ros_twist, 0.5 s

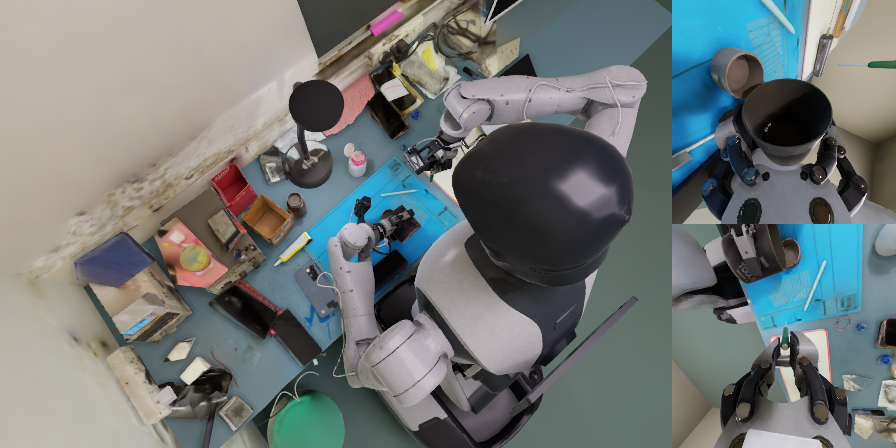R 305 -196 199, -15 31 -94, 95 -21 -22, 12. L 256 -62 78, -12 -81 -57, 1 -58 82, 95. Camera 113 308 1296, 21 -16 -96, -62 -78 -1

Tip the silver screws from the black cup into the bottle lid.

right_twist: {linear: {x: 0.000, y: 0.000, z: 0.000}, angular: {x: 0.00, y: 0.00, z: 0.00}}
right_gripper: {position: 0.000}
left_twist: {linear: {x: -0.002, y: -0.005, z: 0.000}, angular: {x: -0.01, y: 0.03, z: 0.00}}
left_gripper: {position: 0.054}
